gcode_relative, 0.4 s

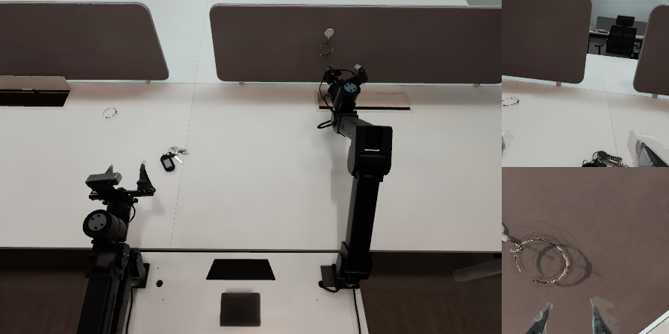R 680 -321 157, 100 5 0, 3 -55 -83, 26. L 243 311 196, 100 4 5, 4 -99 10, 86. Camera -135 -25 864, 50 0 -87, 0 -100 1

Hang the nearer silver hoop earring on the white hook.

T1 G91 G1 X0.4 Y0.2 Z0.9 A0.0 B0.0 C0.0 S26.3
